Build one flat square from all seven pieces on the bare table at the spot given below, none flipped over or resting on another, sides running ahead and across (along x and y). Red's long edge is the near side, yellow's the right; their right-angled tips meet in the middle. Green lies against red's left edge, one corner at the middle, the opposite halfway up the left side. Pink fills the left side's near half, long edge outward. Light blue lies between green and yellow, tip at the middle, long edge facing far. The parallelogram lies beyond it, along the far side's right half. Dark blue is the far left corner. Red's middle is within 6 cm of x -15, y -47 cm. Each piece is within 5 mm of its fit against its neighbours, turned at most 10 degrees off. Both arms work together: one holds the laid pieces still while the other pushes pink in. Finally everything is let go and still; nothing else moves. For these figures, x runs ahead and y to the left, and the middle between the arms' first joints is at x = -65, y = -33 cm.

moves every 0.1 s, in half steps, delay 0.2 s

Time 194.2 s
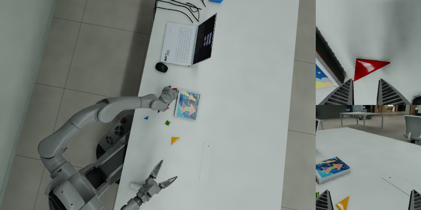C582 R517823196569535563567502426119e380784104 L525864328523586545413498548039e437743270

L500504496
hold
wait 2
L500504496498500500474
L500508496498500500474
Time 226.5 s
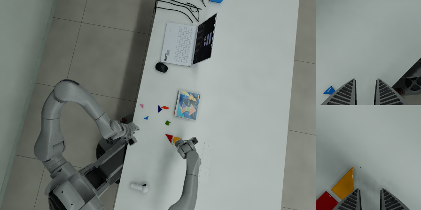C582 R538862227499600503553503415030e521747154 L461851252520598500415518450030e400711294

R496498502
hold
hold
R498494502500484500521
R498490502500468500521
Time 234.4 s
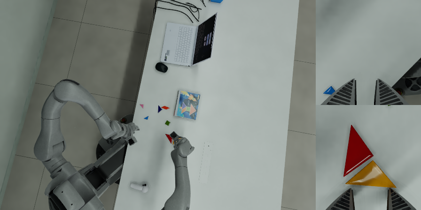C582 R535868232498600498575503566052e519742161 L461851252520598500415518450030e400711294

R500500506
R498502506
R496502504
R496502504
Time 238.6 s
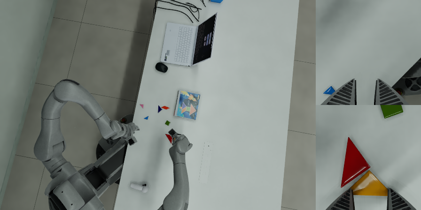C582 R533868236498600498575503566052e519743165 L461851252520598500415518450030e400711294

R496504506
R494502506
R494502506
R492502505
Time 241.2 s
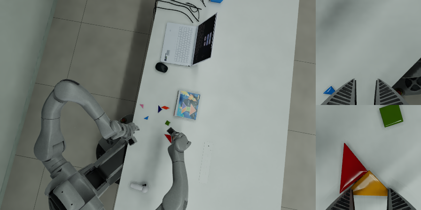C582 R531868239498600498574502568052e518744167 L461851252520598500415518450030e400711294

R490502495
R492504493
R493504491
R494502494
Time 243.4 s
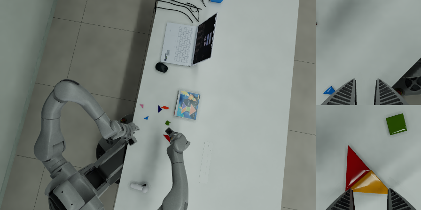C582 R528864239498600499568503573052e518740166 L461851252520598500415518450030e400711294

R477488545504416494495
R479490549505410492500e497506512
R477492547503408492500e495516518
R473500546500408494500
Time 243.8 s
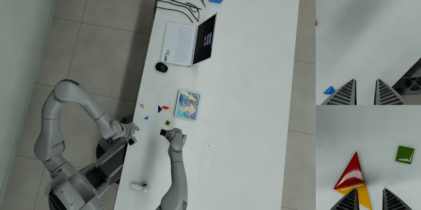C582 R525861248502600502522498598038e517737168 L461851252520598500415518450030e400711294

R471504546501408492500
R470504552501408492500
R471508548501414490500
R471510544501418490500e479528549
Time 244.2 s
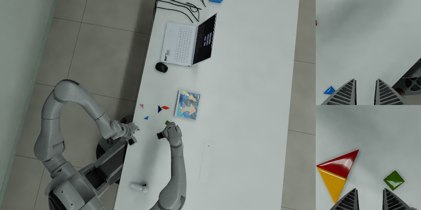C582 R521861259507600507451498587038e515741175 L461851252520598500415518450030e400711294

R476510532498436494500e481528539
R481516519496454496500
R487524511498472496500
R490530505500484498500
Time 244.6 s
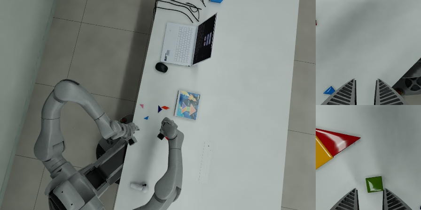C582 R517862266509599510419501559038e512744182 L461851252520598500415518450030e400711294

R496520500500494500500
R498508498
hold
hold
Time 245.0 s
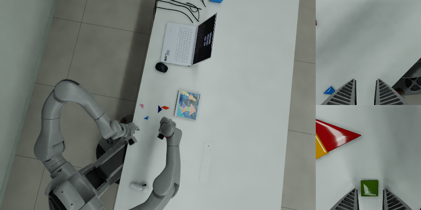C582 R516866268509599511414502550038e510747185 L461851252520598500415518450030e400711294

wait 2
R500506496
R500510496
R502512496
R504510496
R504508498
R504506498
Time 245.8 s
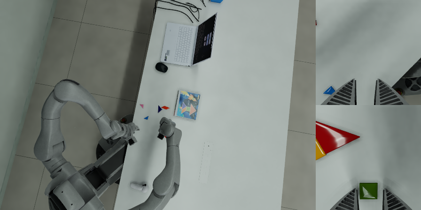C582 R515868267508599511413502550038e510747185 L461851252520598500415518450030e400711294

R506504496
R506504496
R506504496
R504502498
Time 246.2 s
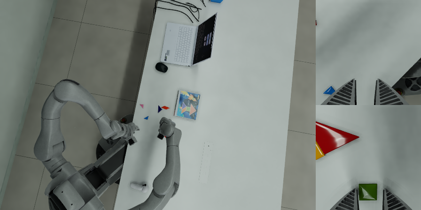C582 R515868267509599511413502550038e510748185 L461851252520598500415518450030e400711294

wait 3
R500500500498500500495
R500500500498500500495
R496502498498500500495
R498500498500500500495
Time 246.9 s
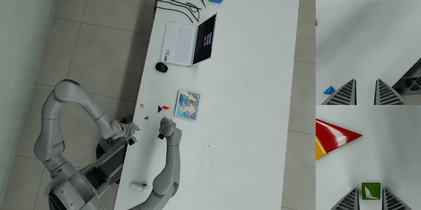C582 R516868267509599511414503550033e510748185 L461851252520598500415518450030e400711294

R498500500500500500495
R502498502500500500495
R502498502500500500495
R498500500500500500495
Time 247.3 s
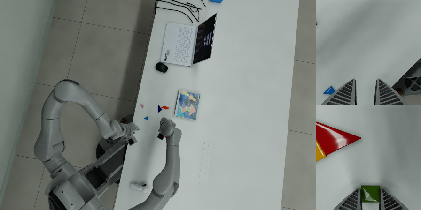C582 R516869267509599511414503550027e510748185 L461851252520598500415518450030e400711294

R498500500500500500495
R500500500500500500507
R502482500
R500464500
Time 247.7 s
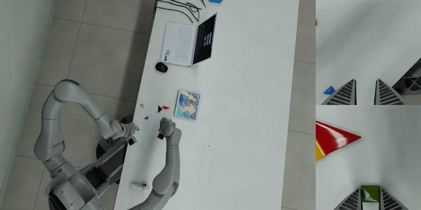C582 R515869267509599510413503550026e510747185 L461851252520598500415518450030e400711294

R506456466500474500500
R512458437500450500500
R516482419500442500500
R516506415500442500500
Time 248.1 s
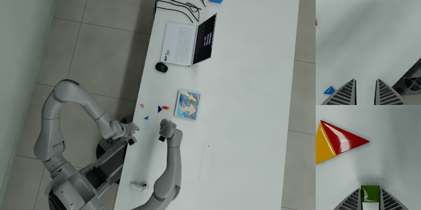C582 R516863263508599511408503539026e512743181 L461851252520598500415518450030e400711294

R506522444500466502500
R499526478500490502500e509524481
R500518498e502524494
R496508500
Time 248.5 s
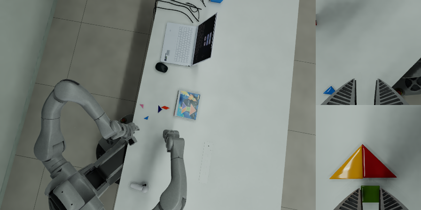C582 R519866250505599513400503508026e517740171 L461851252520598500415518450030e400711294

hold
R500498504
R500498504
R500496504
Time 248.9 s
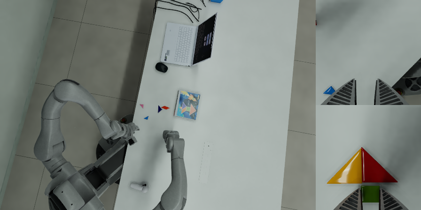C582 R519867249504599513400503509026e517742170 L461851252520598500415518450030e400711294

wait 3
R498502502
R496506502
R496508502
R496508504
R498506502
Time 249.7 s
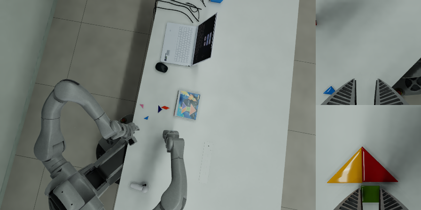C582 R518867249504599513400503508026e517743170 L461851252520598500415518450030e400711294

R500504498
R500502496
R502502496
hold
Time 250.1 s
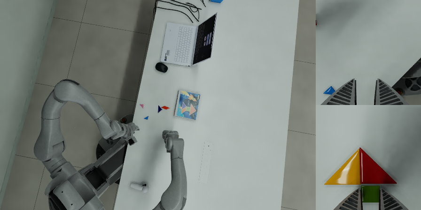C582 R518868249504599513400503508026e517743170 L461851252520598500415518450030e400711294

hold
R500502500500500502514
R500502500500500500506
hold
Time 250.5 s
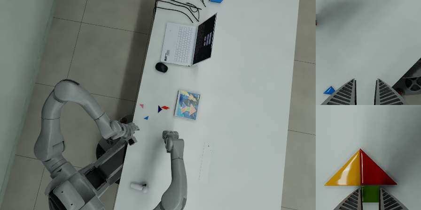C582 R518868249504599513400503508030e517743170 L461851252520598500415518450030e400711294

hold
hold
hold
hold
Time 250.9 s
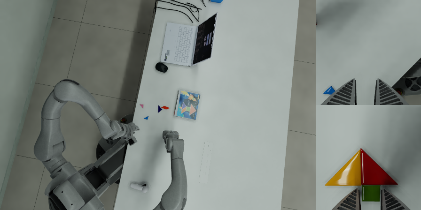C582 R518868249504599513400503508032e517743170 L461851252520598500415518450030e399711294

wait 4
R500482500 L485500517
R500464500 L470500534
R483462513498508502500 L446498562
R464470530498516502500 L430494585
R438478554496526502507 L426488591
R421482567492534503507 L434484592498496494500
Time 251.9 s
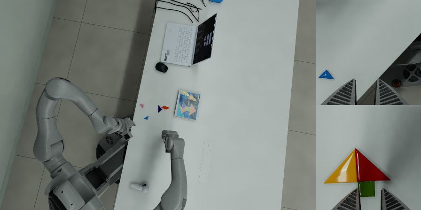C582 R514863250503599511401501515032e515741173 L449853265518598501415516451030e384711297

R404492580492538503495 L457482571498498494500
R396498583492540501492e446534587 L483478551501498492500
R399506577492540501495e442546580 L500482532e448512493
R403516568492538501500 L509486513e472516500
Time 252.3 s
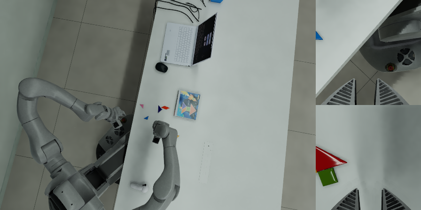C582 R496860264503600505409500542028e508743187 L436853279519598500415516449030e362711298

R422518555492530501500 L504496500
R435516546494522502500
R462524526498512500500
R477530512
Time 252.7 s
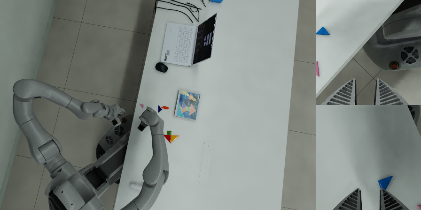C582 R481863275502600498422503562028e498751199 L437851281521598501416518449030e357712297

R492518505
R496508502 Le494510502
Le494510502
hold
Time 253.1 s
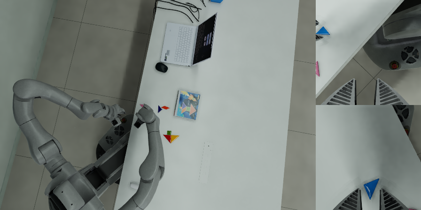C582 R479866277502600498423502564028e495754201 L437851281521598501416518449030e356713297

hold
hold
hold
hold
